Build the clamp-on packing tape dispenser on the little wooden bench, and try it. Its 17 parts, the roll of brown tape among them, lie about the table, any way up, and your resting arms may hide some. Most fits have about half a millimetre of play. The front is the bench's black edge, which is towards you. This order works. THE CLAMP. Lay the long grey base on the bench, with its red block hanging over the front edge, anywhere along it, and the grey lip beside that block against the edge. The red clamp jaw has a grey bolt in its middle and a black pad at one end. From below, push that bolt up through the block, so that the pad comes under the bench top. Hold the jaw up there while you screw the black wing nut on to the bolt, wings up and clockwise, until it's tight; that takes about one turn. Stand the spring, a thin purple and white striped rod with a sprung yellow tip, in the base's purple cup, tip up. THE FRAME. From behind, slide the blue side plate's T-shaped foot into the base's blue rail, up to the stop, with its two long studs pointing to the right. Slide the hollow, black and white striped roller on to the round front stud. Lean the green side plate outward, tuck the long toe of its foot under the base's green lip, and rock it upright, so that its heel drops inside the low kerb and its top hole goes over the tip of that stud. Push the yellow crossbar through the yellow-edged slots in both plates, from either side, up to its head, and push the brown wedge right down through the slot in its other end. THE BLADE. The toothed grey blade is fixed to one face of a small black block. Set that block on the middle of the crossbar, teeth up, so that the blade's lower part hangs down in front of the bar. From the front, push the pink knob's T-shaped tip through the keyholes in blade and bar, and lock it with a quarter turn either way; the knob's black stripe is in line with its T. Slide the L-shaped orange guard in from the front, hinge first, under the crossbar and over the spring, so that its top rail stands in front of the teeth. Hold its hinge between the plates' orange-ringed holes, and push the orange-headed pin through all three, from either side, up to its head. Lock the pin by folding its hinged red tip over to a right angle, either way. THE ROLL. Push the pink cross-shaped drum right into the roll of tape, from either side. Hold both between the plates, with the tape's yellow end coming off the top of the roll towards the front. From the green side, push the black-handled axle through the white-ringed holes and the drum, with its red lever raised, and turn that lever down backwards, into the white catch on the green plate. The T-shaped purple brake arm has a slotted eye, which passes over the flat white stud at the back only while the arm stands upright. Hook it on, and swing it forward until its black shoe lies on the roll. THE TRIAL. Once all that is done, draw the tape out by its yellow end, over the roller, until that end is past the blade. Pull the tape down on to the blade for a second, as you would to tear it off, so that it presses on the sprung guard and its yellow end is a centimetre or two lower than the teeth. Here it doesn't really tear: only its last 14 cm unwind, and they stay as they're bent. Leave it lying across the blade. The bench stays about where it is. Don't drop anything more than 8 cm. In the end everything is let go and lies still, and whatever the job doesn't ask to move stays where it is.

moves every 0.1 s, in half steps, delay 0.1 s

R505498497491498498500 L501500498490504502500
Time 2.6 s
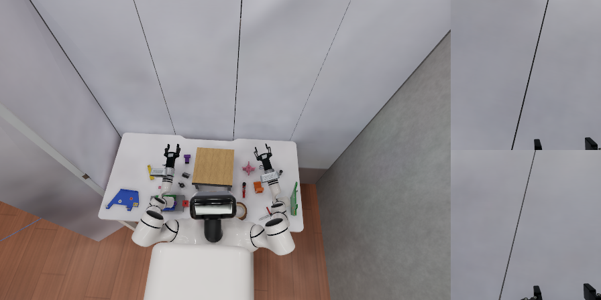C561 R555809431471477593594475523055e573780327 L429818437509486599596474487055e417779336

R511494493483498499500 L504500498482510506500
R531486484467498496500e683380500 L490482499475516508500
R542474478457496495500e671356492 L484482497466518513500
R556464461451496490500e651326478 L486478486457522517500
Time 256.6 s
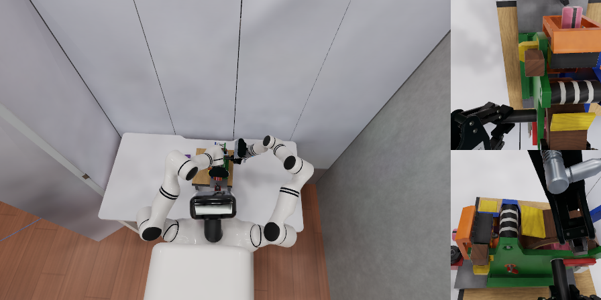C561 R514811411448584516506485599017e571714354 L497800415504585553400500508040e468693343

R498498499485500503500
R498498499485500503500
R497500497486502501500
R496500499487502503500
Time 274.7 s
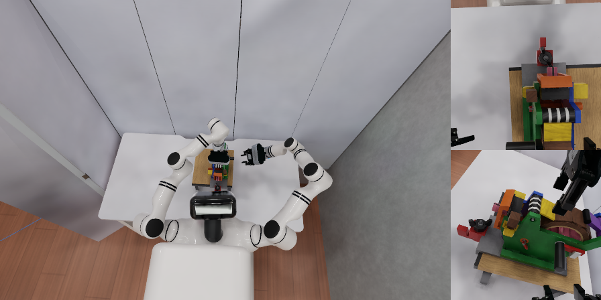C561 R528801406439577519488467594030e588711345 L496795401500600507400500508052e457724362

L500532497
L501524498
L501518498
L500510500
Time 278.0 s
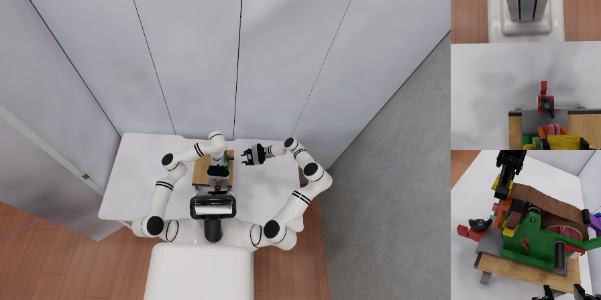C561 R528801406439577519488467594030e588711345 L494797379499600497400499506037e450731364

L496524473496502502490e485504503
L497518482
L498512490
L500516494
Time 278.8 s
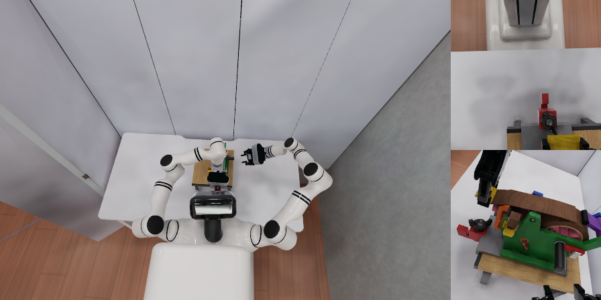C561 R528801406439577519488467594030e588711345 L494804374498600496400498507037e447734364

L498514499e492496501
L500508500
L500510500
L500508500
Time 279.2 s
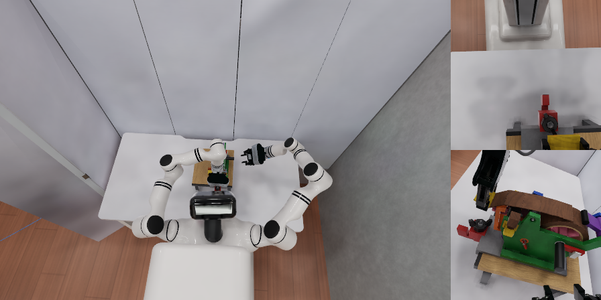C561 R528801406439577519488467594030e588711345 L494806374498600495400498507037e447734364

L500504500
hold
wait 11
L500500500500500500516
L500500500500500500516
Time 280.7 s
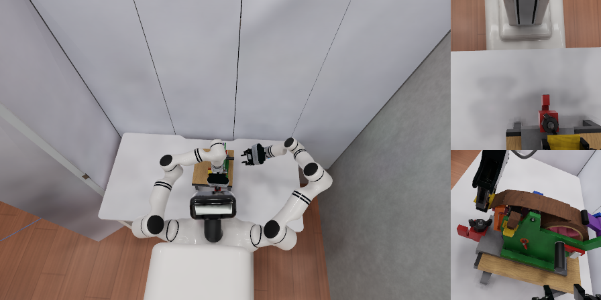C561 R528801406439577519488467594030e588711345 L494806374498600496400498506044e447735364

L500500500500500500513
hold
hold
hold
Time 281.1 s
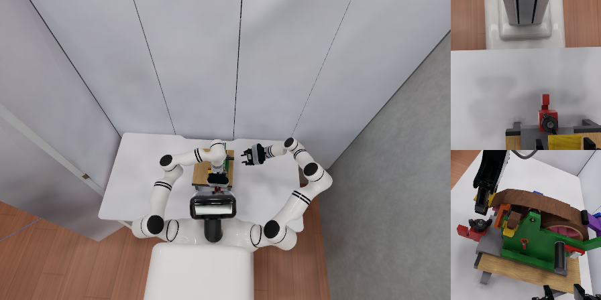C561 R528801406439577519488467594030e588711345 L494806374498600496400498506051e447734364

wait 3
L500482500
L502464501
L500448506
L499440507
L499450507
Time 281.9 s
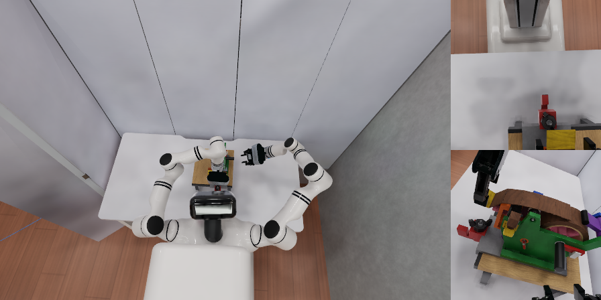C561 R528801406439577519488467594030e588711345 L494796374498600495400498507051e448730364

L498462506
L497480503
L499492504e494484500
L497496503e494488500
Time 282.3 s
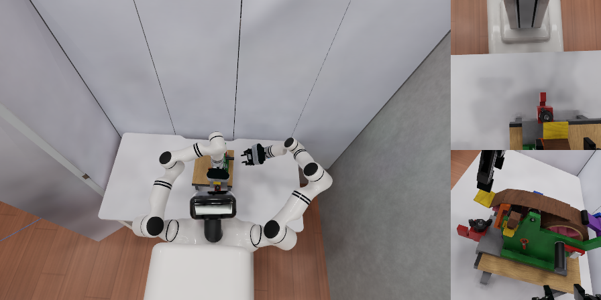C561 R528801406439577519488467594030e588711345 L494793374497600495400498507051e448726364

L502494504
hold
hold
hold
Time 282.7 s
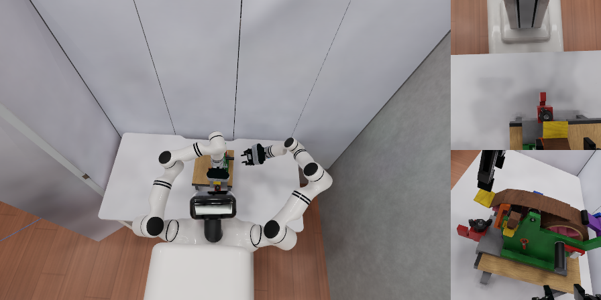C561 R528801406439577519488467594030e588711345 L494793374498600495400498507051e448725364

hold
hold
hold
hold
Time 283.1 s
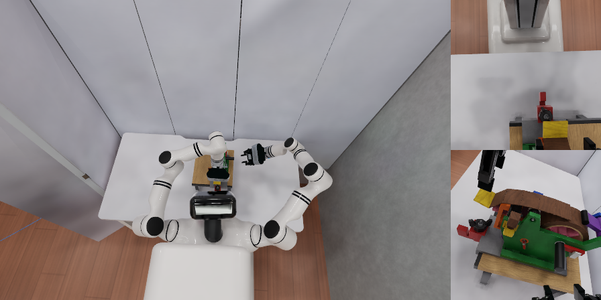C561 R528801406439577519488467594030e588711345 L494793375498600496400498507051e448725364

hold
hold
hold
hold
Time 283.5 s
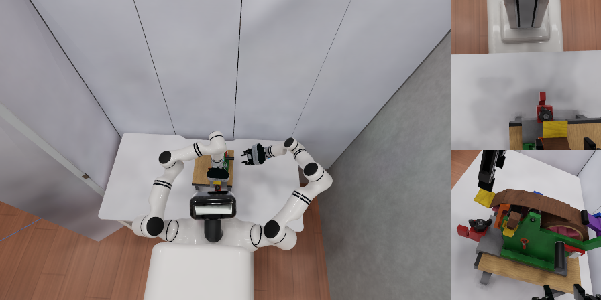C561 R528801406439577519488467594030e588711345 L494793375498600496400498507051e448725364

hold
hold
hold
hold
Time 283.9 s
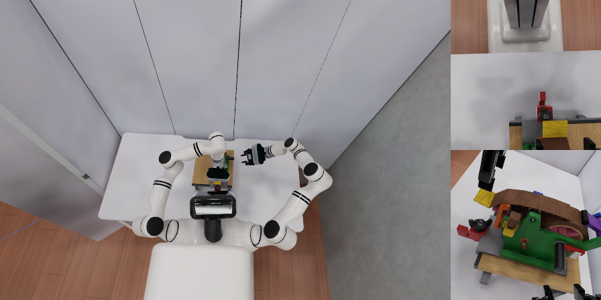C561 R528801406439577519488467594030e588711345 L494793375498600496400498507051e448725364

done
